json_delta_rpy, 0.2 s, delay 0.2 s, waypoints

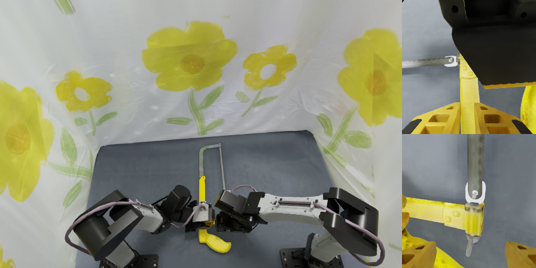R 113 -40 32, -1 26 -97, 0 -97 -26, 57. L 142 24 30, -4 -83 -56, -100 6 -2, 10. Camera -107 47 950, 57 0 -82, -4 -100 -2

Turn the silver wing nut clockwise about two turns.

{"right": {"position": {"x": -1.0, "y": -19.2, "z": 0.6}, "rotation": {"roll": 0.1, "pitch": -0.1, "yaw": 0.2}, "grip": 0.61}, "left": {"position": {"x": -2.3, "y": 17.5, "z": -24.9}, "rotation": {"roll": 6.0, "pitch": 1.5, "yaw": 2.6}}}
